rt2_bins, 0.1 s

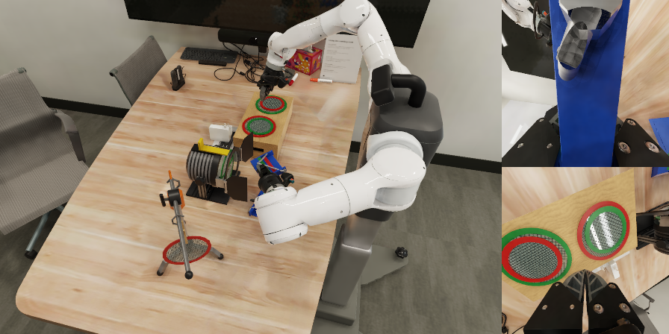R 476 -422 191, 26 15 -95, 39 89 25, 0. L 391 -52 130, 55 -81 -21, -33 2 -94, 21. Camera 182 810 1042, 19 -67 -71, -96 -27 0

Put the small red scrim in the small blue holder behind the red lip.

0 132 117 122 137 126 105 255 128 128 128 128 128 128 255
